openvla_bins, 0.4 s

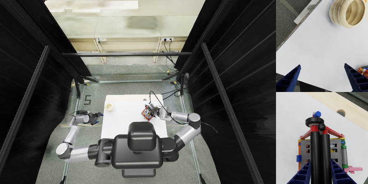R 150 215 1271, -35 2 94, 78 -55 31, 36. L -415 291 1216, 27 18 95, 60 -80 -2, 85. Camera 1440, 1 -42 -91

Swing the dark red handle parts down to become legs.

120 132 126 129 129 131 0 128 128 128 128 128 128 210
